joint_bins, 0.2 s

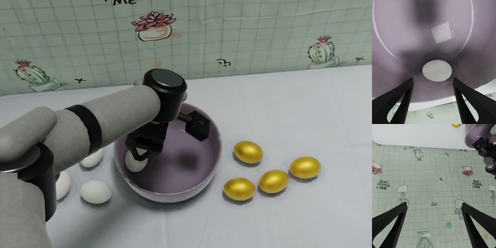R joints 50 71 127 -142 6 -67 -67, 279 -248 400, 80 3 -60, -1 100 3, 89. L joints -65 11 -84 -69 -15 36 -74, 484 76 69, -5 27 -96, -95 30 13, 65. Camera 23 81 848, 53 -10 -84, -19 -98 0

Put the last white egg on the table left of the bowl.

128 128 128 128 128 128 128 252 135 127 128 133 125 126 132 188
